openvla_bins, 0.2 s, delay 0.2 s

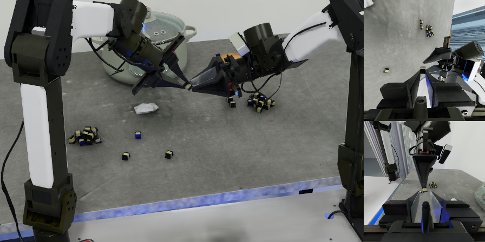R 30 -80 1232, -95 30 -6, -22 -53 82, 27. L 3 -84 1217, 72 48 50, 66 -71 -27, 12. Camera 748, 0 -85 -53

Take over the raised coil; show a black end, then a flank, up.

138 125 129 128 128 128 80 127 129 129 125 122 136 0
